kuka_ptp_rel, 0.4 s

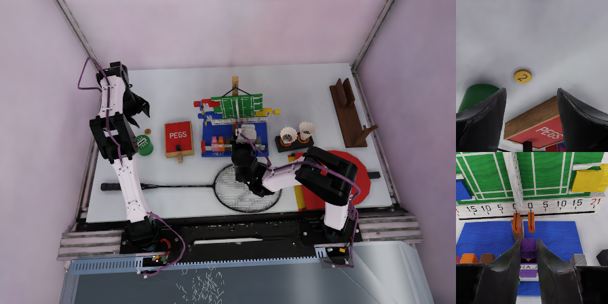R joints 59 108 45 55 61 7, 337 -21 132, 100 -4 -5, -4 -100 -2, 16. L joints 10 144 134 -76 -1 -42, 472 375 55, 9 4 -100, 78 -62 5, 55. Camera -184 38 978, 47 -1 -88, -4 -100 -2

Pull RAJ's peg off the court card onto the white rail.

R: PTP_REL {A1 -0.03, A2 0.05, A3 -0.01, A4 0.05, A5 -0.02, A6 -0.03}
R: GRIP(0.4)
L: PTP_REL {A1 0.12, A2 0.41, A3 -1.97, A4 2.14, A5 0.00, A6 -0.29}
L: GRIP(56.0)
